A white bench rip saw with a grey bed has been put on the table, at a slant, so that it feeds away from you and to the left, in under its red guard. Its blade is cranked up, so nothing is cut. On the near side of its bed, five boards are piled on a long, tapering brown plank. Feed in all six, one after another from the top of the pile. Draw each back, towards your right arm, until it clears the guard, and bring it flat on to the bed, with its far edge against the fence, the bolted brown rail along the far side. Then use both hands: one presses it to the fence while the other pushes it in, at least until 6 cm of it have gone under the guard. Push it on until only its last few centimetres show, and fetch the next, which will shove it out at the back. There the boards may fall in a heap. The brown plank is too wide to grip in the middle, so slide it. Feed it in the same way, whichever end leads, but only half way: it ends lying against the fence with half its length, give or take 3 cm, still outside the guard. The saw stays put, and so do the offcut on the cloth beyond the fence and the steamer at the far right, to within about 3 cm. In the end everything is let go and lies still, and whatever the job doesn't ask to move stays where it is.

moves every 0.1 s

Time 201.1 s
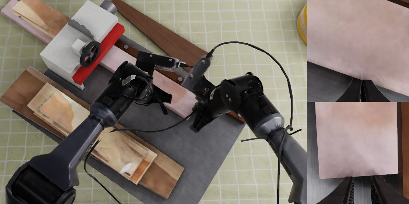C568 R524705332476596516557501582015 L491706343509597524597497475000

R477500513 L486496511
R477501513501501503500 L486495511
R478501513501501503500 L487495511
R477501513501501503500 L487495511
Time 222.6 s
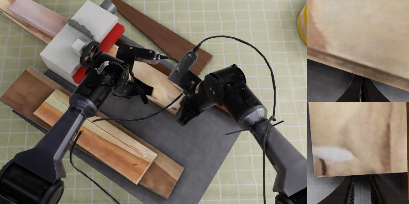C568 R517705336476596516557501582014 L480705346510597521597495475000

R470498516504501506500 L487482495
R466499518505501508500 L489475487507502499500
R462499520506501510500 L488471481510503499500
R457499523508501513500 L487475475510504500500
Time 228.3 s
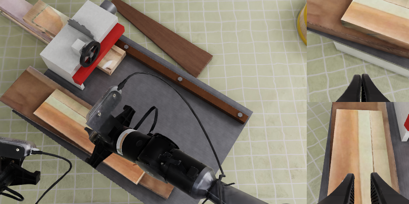C568 R462683315435563542554500584014 L426683301514576563598499480000

R499506501499500498540
R498512501497500495540
R498517502495500493540
R498522502494500491540
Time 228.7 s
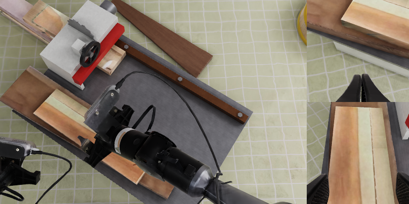C568 R461685315437566540554500584069 L426683301514576563598499480000

R498526501494500491536
R499525501495500492519
R499522501496500493505
R500516501497500495500
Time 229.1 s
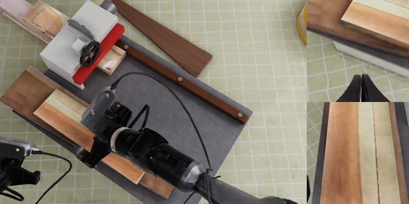C568 R461691315442572537554500584097 L426683301514576563598499480000

R500513500497500496500
R500513500497500496500
R500514500498500496500
R500515500497500496500
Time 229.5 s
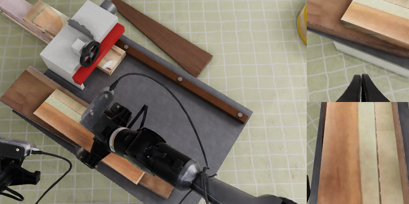C568 R461694315443574536554500584097 L426683301514576563598499480000

R500515500497500496500
R500513500498500497500
R500510500
R500507500
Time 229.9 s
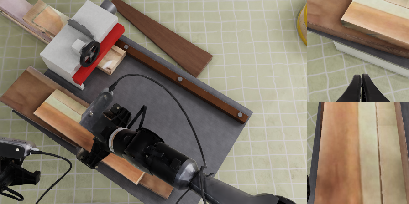C568 R461695315444575536554500584097 L426683301514576563598499480000

R500507500
R500507500
R500507500
R500506500
R500504500
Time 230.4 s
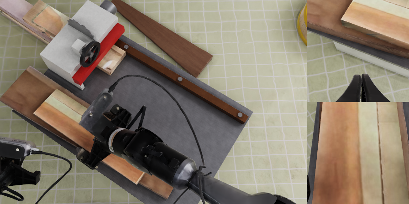C568 R461697315445576535554500584097 L426683301514576563598499480000

hold
hold
hold
hold
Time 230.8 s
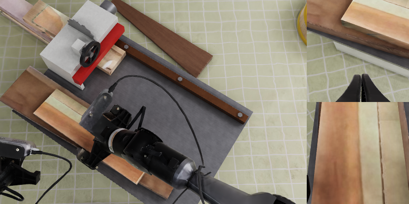C568 R461697315446576535554500584097 L426683301514576563598499480000

R500499500500500500469
R500500500500500500469
R500500500500500500483
R500501500500500500485
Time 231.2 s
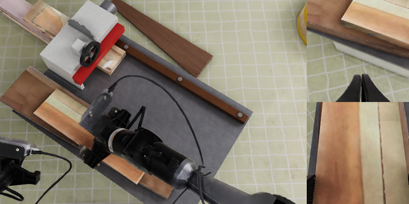C568 R461697315446576535554500584082 L426683301514576564598499480000

R500501501500500500485
R500501500500500500485
R504490498
R507479496
R520481489
R532484483
R538485481
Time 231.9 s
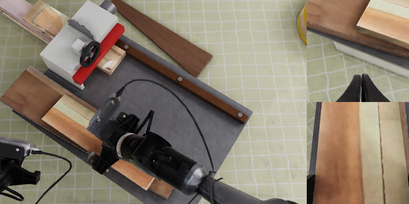C568 R468697310449579533553500585082 L426683301514576564598499480000

R539486489502500503490
R540486499503501504490
R538486504503501505490
R533486517503501506490 L508500507499501500500
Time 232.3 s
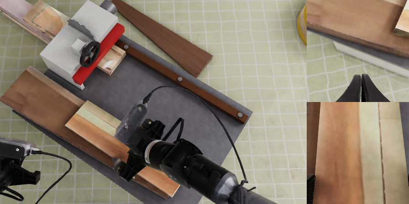C568 R482697308450580532553500585082 L427683301514576564598499480000

R528487528503500506490 L516499514499502501500
R525487536503500506490 L520497519499502501500
R524488539504500505490 L522499524498502502500
R523489539504500504490 L525500528497503502500
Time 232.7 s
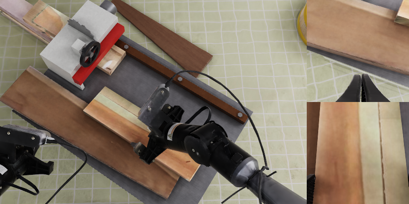C568 R492697318448579532554502584082 L434681306517577561597498476000

R521490540504500503490 L527499530498503502500
R520491540504500503490 L528499531498503503500
R521493540504500503490 L529499532498503503500
R520494538503500503490 L529498531498503502500
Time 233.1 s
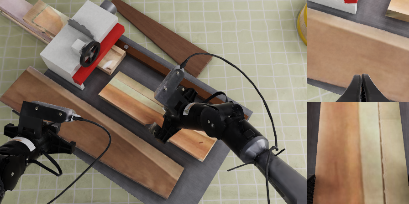C568 R500700330448579531554502584082 L445682316518581556596498472000

R513498531503500504490 L530499531497503502500
R508502525504500504490 L530500530497503502500
R503504520504500503490 L528501527496503503500
R495498518504500503490 L526503524495502504500
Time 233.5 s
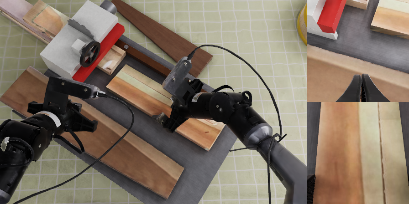C568 R503703336446578531552503585082 L456681327519582553595498469000

R491499518504501502490 L523504521494502504500
R489499515503502502490 L520504518495501504500
R489500512502502502490 L516504514495501503500
R493500509 L509504508497501503500
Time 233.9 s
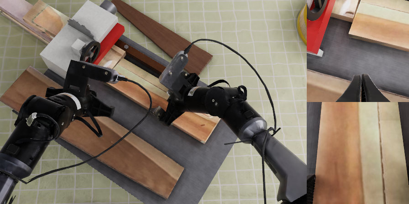C568 R501703340445577533553501585082 L463682333518585549595498468000

R492500508 L506504506497501503500
R491500507 L506503506497500503500
R490500507 L506503506498500503500
R491500507 L506503505498500503500
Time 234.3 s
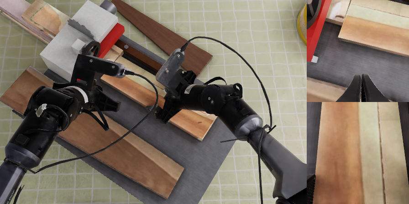C568 R499703342445577534553500585082 L465682336517587547595498468000

R491500506 L505503505498501503500
R491500506 L505503505498501502500
R491500505 L504503505498501502500
R492500504 L503503503498500502500
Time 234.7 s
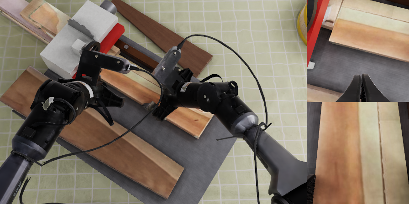C568 R497703343445577534553500585082 L467683338517587546595498468000

R495500503 L502503501498500502500
R496500502 L500503499
R497500502 L499503499
R497500502 L499502499
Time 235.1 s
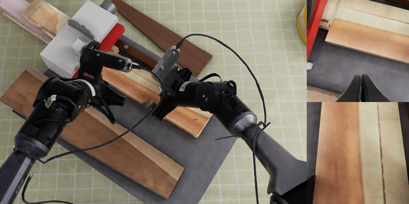C568 R497703344445577534553500585082 L468683338517588545595498469000

R497500502 L499502499
R497500501 L499502499
R498500501
hold
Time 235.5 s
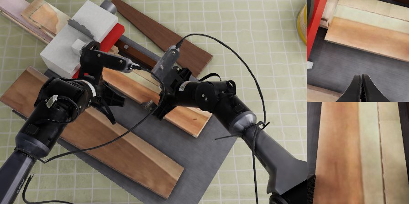C568 R496703344445577534553500585082 L468683338516588544595499468000

hold
hold
hold
hold
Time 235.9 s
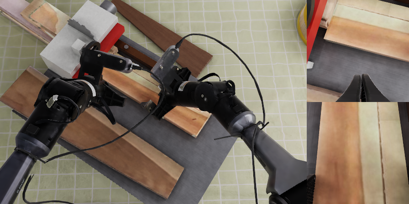C568 R496703344445576534553500585082 L468683338516588544595499468000

hold
hold
R500499500500500500514
R500499500500500500510
R507487496499500499506
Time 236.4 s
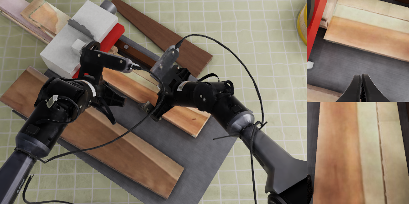C568 R495703344445576535555502583092 L468683338516588544595499468000

R515474491499499497500
R527476483498498494500
R537483477497498491500
R543493475496498489500
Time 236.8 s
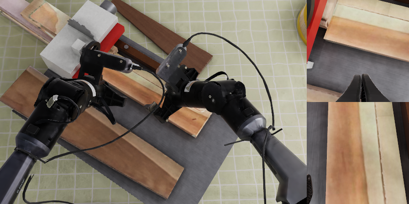C568 R501697340448579533556503583092 L468683338516588544595499468000

R546501472494498487500 L510504497498500500500
R546503471494498487500 L519509493495499500500
R546502471494498488500 L525511492494498500500
R540501476495499489500 L531512490493497500500
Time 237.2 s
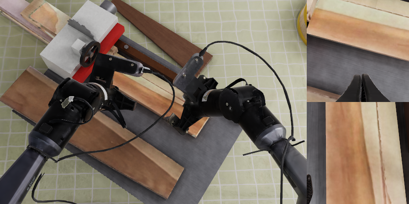C568 R513697332456586527557503582092 L474687335515591539595498469000

R533500480496498491500 L535513489492496499500
R528501483497498492500 L534513489492496499500
R527501483497498492500 L532518489492497500500
R528501483497498492500 L530522490492497501500
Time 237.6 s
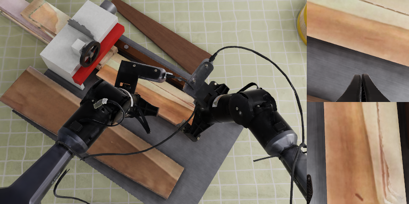C568 R520697328461589524557503582092 L486693331513594531596495473000

R525500484497498493500 L524520492493498501500
R527502484497498493500 L519525493495498502500
R527504483497498493500 L516527494496499503500
R523504486497498494500 L511520496498499502500
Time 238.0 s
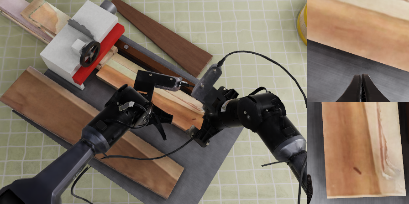C568 R525698324465591522558503581092 L492702328509597524597497475000

R522505486497498493500 L506514499
R524506485497498493500 L502510502
R524509485498498493500 L503506506
R522510486498498494500 L505504509
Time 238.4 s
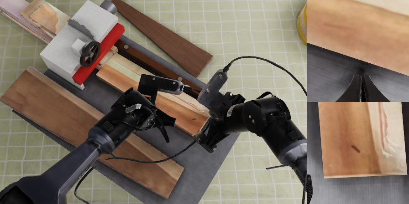C568 R530700321468593519559503581092 L493705328508597523597498475000

R517511489499497495500 L507501512
R513509493500497496500 L508497514
R511507496501497497500 L506497512
R510504497501497497500 L503497508
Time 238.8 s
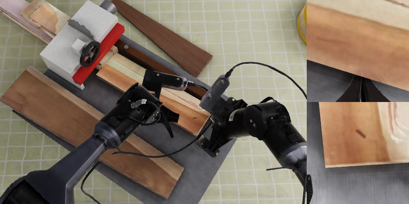C568 R531703320470594518559503581092 L495706330508597523597498475000

R510504497501497497500 L504497510
R509504497501497497500 L505497511
R509504497501497497500 L506496512
R508504496500496497500 L506496512
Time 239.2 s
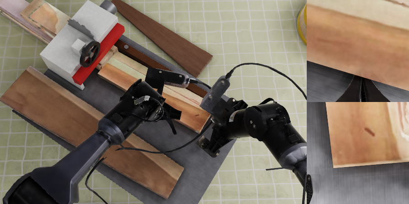C568 R532704320470593519559503581092 L496706332507597523597498476000

R508503496500496497500 L505496510
R508502496500497497500 L504497508
R508503496500497497500 L503497507502501498500
R508503496500497498500 L503496507502501498500
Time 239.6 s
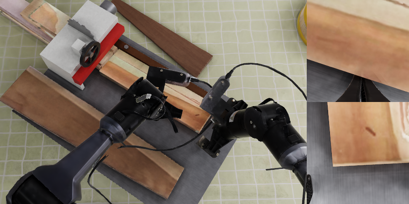C568 R532704320470594519559502581092 L497706332507597522597499476000

R508502496500497498500 L503496507502501498500
R507501497500497498500 L504496507503501498500
R504499498 L504497506503501498500
R502498498 L503497506503501498500
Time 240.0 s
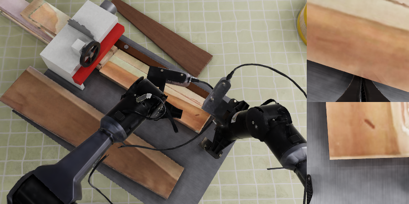C568 R533705319471594518557502582092 L497706332506597522597499475000

R502499498 L504497506502501498500
R501500498 L503497506502500498500
L503497505
L502497504
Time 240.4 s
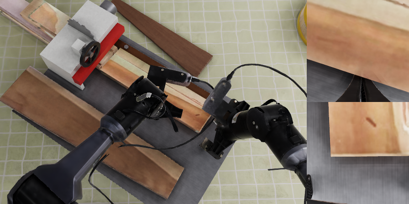C568 R534705319471594518557502582092 L497706333507597522597499474000

L502498503
L502498503
L502498503
L502498503
L502498503
L502498503
L502498503
L502498503
L502498503
R498500505500501499460 L501496502
R495500511499502499460 L501495502
R492499515499502499460 L501495502
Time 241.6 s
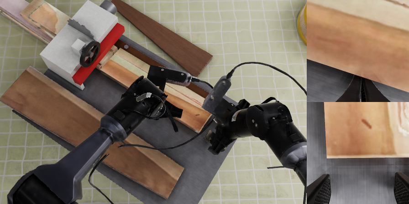C568 R534704321472594518557501582051 L497706333507597522597499474000

R489500517499502499460 L501495502
R487501514499502499470 L497495505
R485501512499501500487 L494495507
R483500513 L489495510
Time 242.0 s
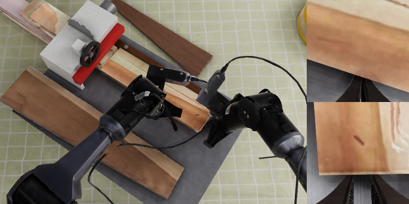C568 R532705323475596515557502582015 L496706333508597521597498474000

R480499516 L486495512
R476498519503502503500 L482496514
R474497520504502503500 L481496515
R473496520504502503500 L481496515
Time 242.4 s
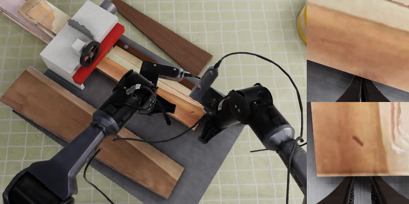C568 R529705325477596514557502582014 L493706336508598520597497474000

R473496521504502504500 L481496515
R472496521504502504500 L481496515
R471496521504502505500 L482496514
R471496521504502505500 L483496514
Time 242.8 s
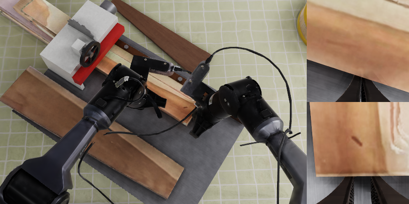C568 R525705328478597513557502582014 L487706339508598521597497475000

R471496521505502504500 L483496514
R500500500500500500500 L500500500500500500500
R500500500 L500500500500500500500
hold
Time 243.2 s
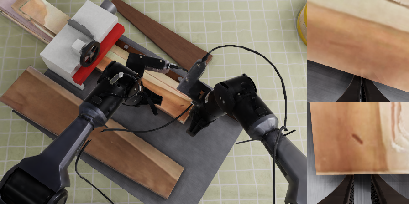C568 R523706329479597513557502582014 L485706340508597521597497475000

R497500501
R497500502
R496498502501501502500 L500495498502500500500
R495495502503501504500 L499490497504500499500
R493497504504501505500 L500492499503500500500
R491498505504502506500 L499495500
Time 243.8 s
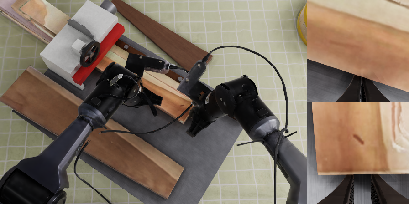C568 R523705329477596514557502582014 L485706340509597522597497475000

R488498508503502505500 L500494502
R485498510503501504500 L500494503
R481497513503501504500 L495494505
R478497517503502504500 L491494508
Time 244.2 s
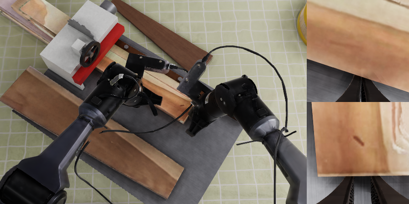C568 R523705329477596513557502582014 L485706341508597522597497475000

R475496519504502504500 L489494510
R472496521504502505500 L486494511
R470497522505502505500 L485495512
R471496521505501505500 L486495512
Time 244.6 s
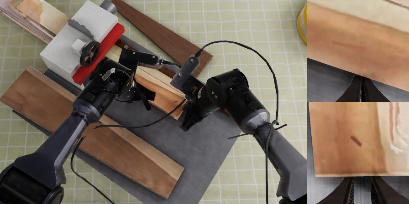C568 R519705332478597513557503582014 L481705344507597522597498475000

R472497520505501505500 L489493509
R471497520505502505500 L493491507502500498500
R468497522506502507500 L492487499
R465496524507502509500 L490483492
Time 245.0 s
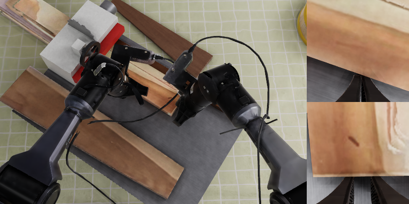C568 R515705335478597513557502582014 L476704346508597524597498476000

R456496530510502513500 L492477488506502498500
R447496535513502517500 L493475483508504498500
R452496531512502516500 L495482480506504500500
R453497529510501516500 L490488474504504502500
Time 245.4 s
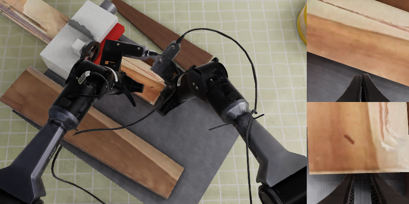C568 R504705344466591523558501581014 L476694347514591538596496474000

R453497529510501516500 L485490469504504503500
R456498528510501515500 L483491469504504503500
R456499527510501514500 L477492465504504502500
R456498527509500514500 L471496460504503502500
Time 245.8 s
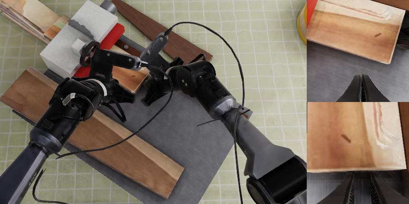C568 R492705352455583532558501581014 L472687341518586549595497470000

R459498525509500514500 L469499459502503502500
R463498522507500511500 L465502460501501502500
R467499519505501508500 L463505459499500503500
R469500517503501506500 L463508458498499502500
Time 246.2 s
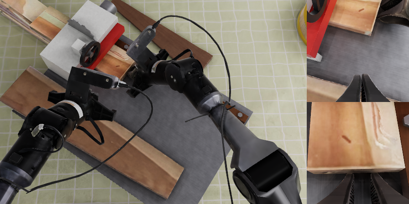C568 R481705360447576537558500582014 L462683332519580557595500469000

R471500516502501504500 L464509457497499502500
R472499516 L465510458497498501500
R486488502 L467511459496498501500
R499477489 L469512460495498501500
